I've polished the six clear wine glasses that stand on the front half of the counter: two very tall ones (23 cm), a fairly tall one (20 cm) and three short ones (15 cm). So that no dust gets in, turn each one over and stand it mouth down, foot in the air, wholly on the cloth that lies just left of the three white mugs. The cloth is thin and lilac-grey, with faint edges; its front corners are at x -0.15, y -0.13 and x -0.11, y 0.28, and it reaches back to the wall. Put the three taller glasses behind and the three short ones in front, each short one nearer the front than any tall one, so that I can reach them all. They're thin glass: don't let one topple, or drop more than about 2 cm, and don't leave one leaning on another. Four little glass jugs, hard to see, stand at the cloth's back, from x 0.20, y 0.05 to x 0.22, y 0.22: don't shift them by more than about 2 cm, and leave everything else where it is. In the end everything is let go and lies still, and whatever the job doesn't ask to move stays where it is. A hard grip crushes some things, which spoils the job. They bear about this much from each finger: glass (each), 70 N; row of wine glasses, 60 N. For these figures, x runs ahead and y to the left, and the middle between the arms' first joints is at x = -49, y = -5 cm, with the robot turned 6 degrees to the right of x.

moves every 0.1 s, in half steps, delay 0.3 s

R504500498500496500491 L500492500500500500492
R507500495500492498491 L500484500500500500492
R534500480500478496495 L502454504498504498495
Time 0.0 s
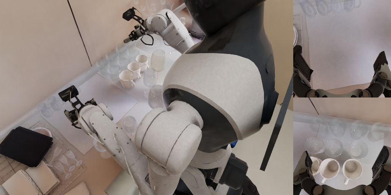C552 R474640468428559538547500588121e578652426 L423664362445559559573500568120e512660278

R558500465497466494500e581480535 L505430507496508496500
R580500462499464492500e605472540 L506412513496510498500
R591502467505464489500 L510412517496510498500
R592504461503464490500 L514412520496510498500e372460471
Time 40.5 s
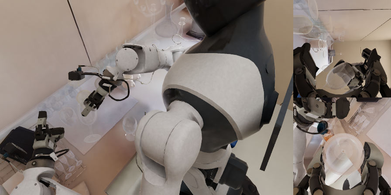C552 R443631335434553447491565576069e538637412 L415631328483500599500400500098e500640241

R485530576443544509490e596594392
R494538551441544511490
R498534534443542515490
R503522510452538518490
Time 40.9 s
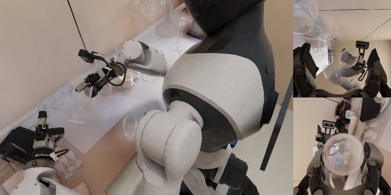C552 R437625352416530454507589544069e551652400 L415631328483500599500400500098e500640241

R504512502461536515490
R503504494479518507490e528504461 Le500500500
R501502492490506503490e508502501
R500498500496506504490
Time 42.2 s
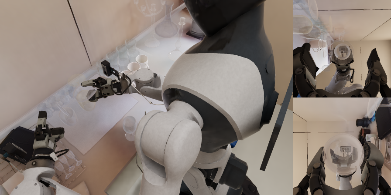C552 R436630359401500483500600501069e571662373 L415631328483500599500400500098e500641241

L510498517
L518498532
L530500549
L537500556
L531500545
L522502530
L510504515
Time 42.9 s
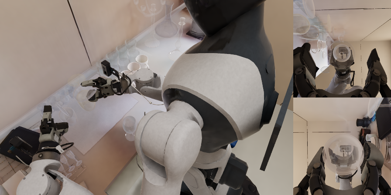C552 R436630359401500483500600500069e571662373 L418630334482500598501400500098e502642242

L507502507
hold
hold
hold
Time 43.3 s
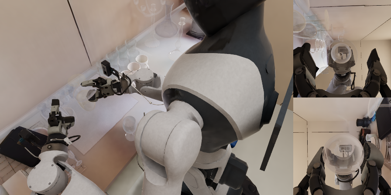C552 R436630359401500483500600500069e571662373 L422630339483500599501400500098e503643243

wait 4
L500500500500500500460
L500500500500500500460
L500500500500500500460
L500498500500500500476
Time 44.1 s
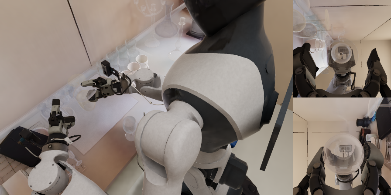C552 R436630359401500483500600500069e571662373 L422630340483500599501400500092e503643243

L500498500500500500476
L500498500500500500476
R500502500500500500530
R500502500500500500530
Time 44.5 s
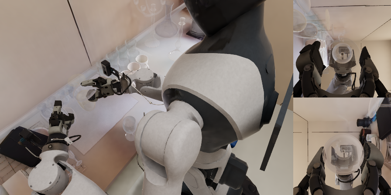C552 R436630359401500483500600500069e571662373 L422630340483500598500400500068e503643243

R502500502502498498523 L498500498
R502502504504496498506e495504529
R515502508513488492500e495506561 L495502493494500503490
R527506511525478487500 L490504487491500505490
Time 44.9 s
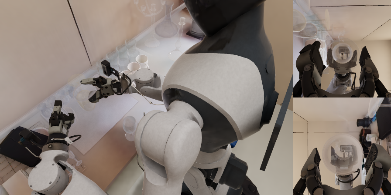C552 R436630359402500483500600500094e571662374 L422630340483500599500400500068e503643243

R541508509537468486500 L489514489480502514490
R549518506545462485500 L491526495470504522490
R554524500551458488500 L499530506463514530490
R555528491553456490500 L506532513458522535490
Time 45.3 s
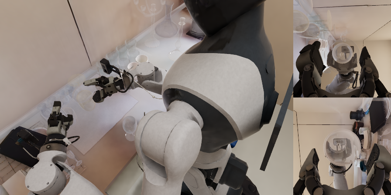C552 R441632358405511470508599512097e570663386 L421631338483505598503400506068e501641242

R553532488555456491500 L508534519458524535490
R553532488556456495500 L509534521460526537490
R552532484555456502500e477446577 L509534521460528541490
R552532480555456506500e477448561 L508534519462526541490e450462500
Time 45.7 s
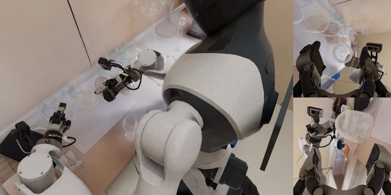C552 R453639355421534449508588547097e567657410 L421638340489529595527409531068e493633237

R554530476552456510500 L508534519465526542490e456468503
R552526476552454514500 L506534519467528544490
R552528476550454518500 L504536516469528546490
R551526474549454522500 L503538512471526548490
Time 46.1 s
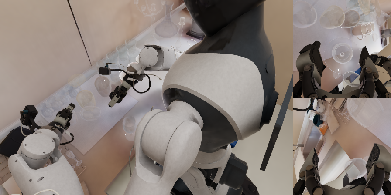C552 R464646350438555444486563576097e562646426 L423645344494552585558433546068e482624235

R550528476547456523500 L503540510475524547490
R546526477543456525500 L503540508477522547490
R532522482533464524500 L502534504481514541490
R523520489527472521500 L504526502486508534490
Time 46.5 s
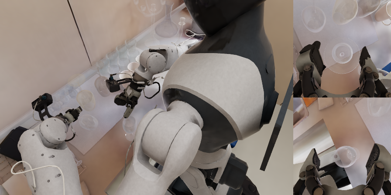C552 R475653344448567447453530583097e557637433 L423653346488567573584468543068e476617236

R510512497516484512500 L504516502490502519490e504506500
R504506498507492505500 L504512500495500509490e504508502
hold
hold
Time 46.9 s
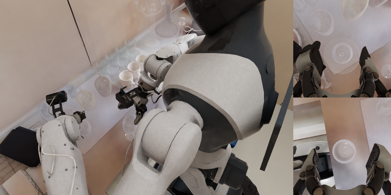C552 R481657341449571450432503573097e555632436 L423659347475571566592498538068e474614235

hold
hold
hold
hold
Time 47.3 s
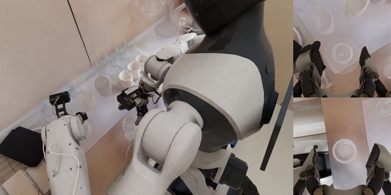C552 R482658341449571450430500572097e555632436 L424660347473571565593500538068e475615235

R498514502 L500504500
R498530502 L500510500
R498554502 L500522500
R500568500 L502530498
R502572502 L502530500
R504566502 L502526500
R504546500 L502520500
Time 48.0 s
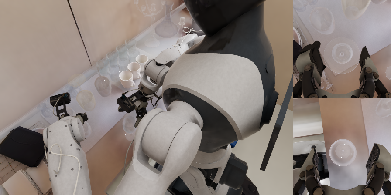C552 R480664341448570450430499571097e557633436 L423663347472571565592501538068e475616235

R504530500 L500512500
R502512500 L500506500
R502506500
hold
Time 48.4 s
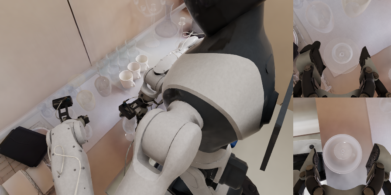C552 R481675341449570451430499571097e560636435 L423667347473571565592501538068e476617236

hold
R500502498500500500460 L502500500500502498528
R500500498500500500460 L502500500500502498528
R502500498500500500462 L500500500500500500522
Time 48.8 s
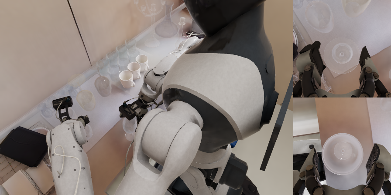C552 R481676342449570451430500571097e560637435 L423668347473571565592501538068e476617236

R502500500500500500479 L500500498500500500505
R500496500498502498479 L500498498
R500494500498504496479 L500494500
R498474504489514489490 L500478502
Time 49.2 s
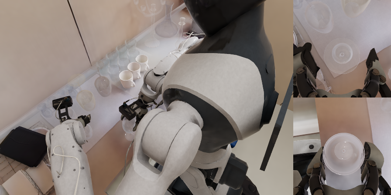C552 R481676342449570451430500572069e560637435 L423667347473571565593500538094e476617236

R497454506480524484490 L502462502500500498500
R487436524470536481490 L503446506507498487500
R481430541461544476490 L501438510511498477500
R473434560455548479490 L502436514516492466500
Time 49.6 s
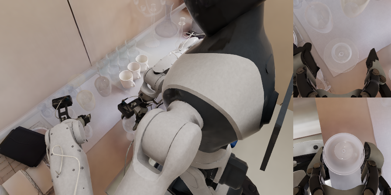C552 R481674342450571450436508576069e561638435 L424665347474571565593499538094e475617236

R470438570454548481490 L504438518521488455500
R469448578452550485490 L509442527527484453500
R467450580450550490490 L508446531527480453500e503546526
R471456582449550494490 L516450534528482450500e511554527
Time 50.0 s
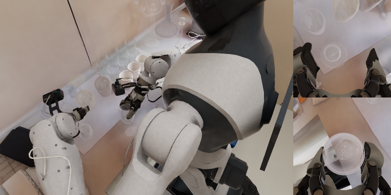C552 R477660350445565447465541585069e567641435 L426654349487570571588475540094e474617237

R470456586449550498490 L519450538533482452500
R474458584448548502490e559552441 L519456540535480454500
R476456583448550506490e554556425 L521458540535480454500
R479454577447550510490 L523460540535482456500
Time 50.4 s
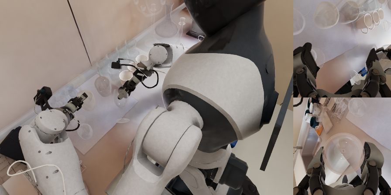C552 R470649366430549448498571570069e579648431 L429644356501557582566438542094e475625242

R479450575449548514490 L523460540537482457500
R482452571452546520490 L520468532539480457500
R483454564452546524490 L515476524541480459500
R489466546462538523490 L507488511536482466500e577558541
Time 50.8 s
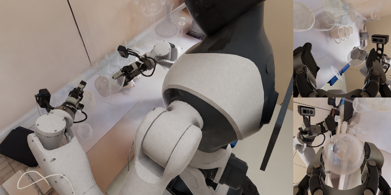C552 R464640384411527463513592537069e590658416 L433635364503533594535411530094e481637248

R494474531470530520490 L502494504531486470500e571546538
R498486514481518512490 L500494500520490482500
R500494504491508505490 L498498498509494491500
R500496502 L498498496
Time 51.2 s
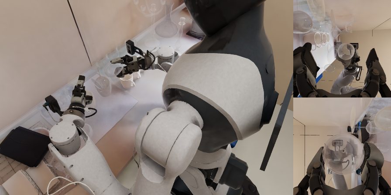C552 R460632396401505487504600507069e593664398 L436631369496507600507401507094e494649255

R500494502
R500494500
R500494500
R500496502
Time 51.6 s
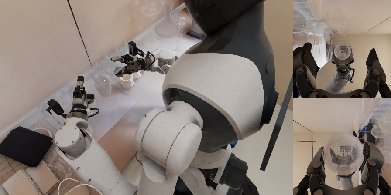C552 R460631397400501492501600500069e594665391 L436631369493501600500400501094e499652257

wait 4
L508498515
L518498530
L536498546
L542498551
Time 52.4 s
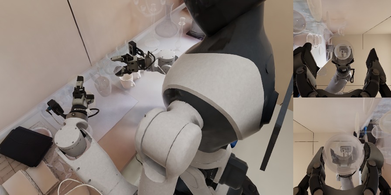C552 R460631398400501493501600500069e594665391 L436631369492501600500400501094e500652258

L537498540
L525498527
L514500514
L507500507
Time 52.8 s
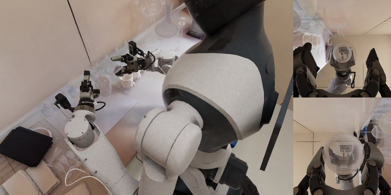C552 R460631398400501493501600500069e594665391 L442630377492501600500400501094e501654261

hold
hold
hold
L502502502500500500460
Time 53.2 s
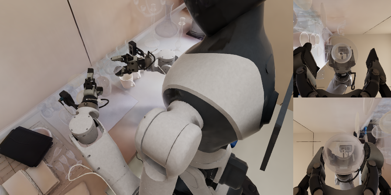C552 R460631398400501493501600500069e594665391 L444630379493500600500400500094e501654262

L502500502500500500460
L500500500500500500462
L500500500500500500477
L500500500500500500477
L500500500500500500477
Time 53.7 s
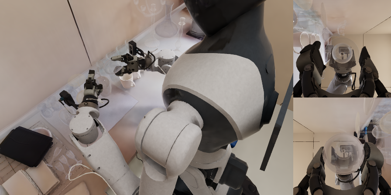C552 R460630398400500493500600500069e594665391 L444630380492501600500400501067e501654262

R500500500500500500530
R500500500500500500530
R502500500502500498523
R502500500506500497506 L500500498
